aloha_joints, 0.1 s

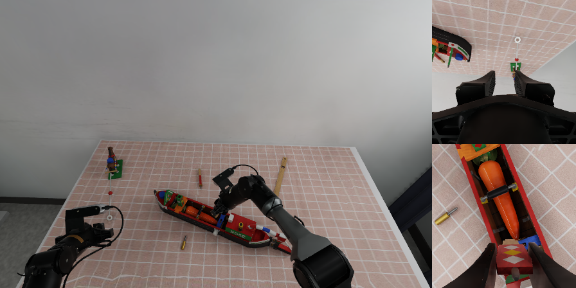R joints 28 107 -89 18 55 -26, 375 -34 150, 18 40 -90, 73 -66 -14, 25. L joints 14 51 -42 -5 41 4, 255 340 216, 67 11 -73, -18 98 -1, 29. Camera -43 -37 890, 70 2 -71, 3 -100 0
[0.242, 0.894, -0.725, -0.086, 0.722, 0.072, 0.29, 0.493, 1.872, -1.556, 0.311, 0.954, -0.450, 0.25]

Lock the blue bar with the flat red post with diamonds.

[0.258, 0.884, -0.719, -0.090, 0.719, 0.090, 0.30, 0.513, 1.910, -1.604, 0.232, 1.028, -0.698, 0.00]
